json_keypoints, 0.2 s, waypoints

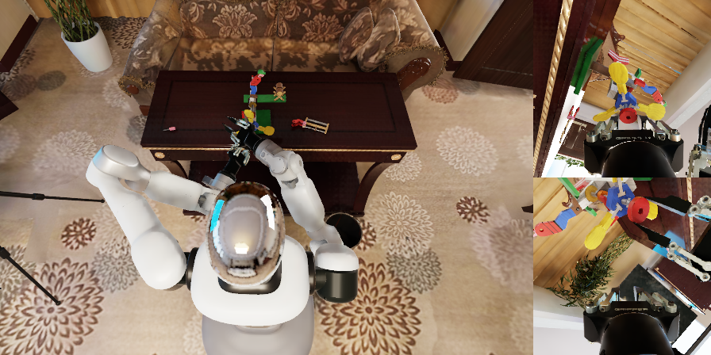R 535 125 224, 68 72 -11, -59 46 -66, 26. L 548 46 122, 89 -41 19, 3 46 89, 33. Camera -162 -37 1054, 49 1 -87, 3 -100 1
{"right": {"points": [453.1, 38.3, 237.0, 548.5, 114.4, 239.4, 521.4, 135.6, 209.2]}, "left": {"points": [440.4, 95.4, 99.2, 548.3, 58.8, 145.2, 546.9, 34.2, 98.0]}}

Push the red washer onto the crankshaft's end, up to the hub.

{"right": {"points": [452.7, 38.3, 236.7, 548.7, 113.8, 239.5, 521.3, 135.5, 209.0]}, "left": {"points": [444.4, 91.1, 92.7, 551.2, 47.7, 127.4, 551.4, 38.6, 109.6]}}
